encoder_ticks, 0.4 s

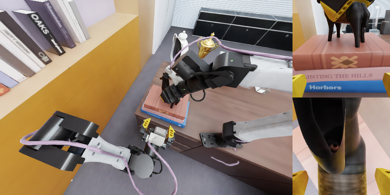R joints 63 78 67 -51 11 22, 177 -122 178, 39 33 -86, 63 -78 -2, 79. L joints -106 133 66 71 -85 6, 40 -67 115, 94 -35 1, -35 -94 -1, 91. Camera -107 -6 545, 57 0 -82, 2 -100 1
2770,2934,2813,1469,2178,2298,79,847,3557,2804,2859,1076,2114,91

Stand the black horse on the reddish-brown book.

2794,2899,2889,1332,2195,2320,80,847,3557,2804,2859,1076,2114,91
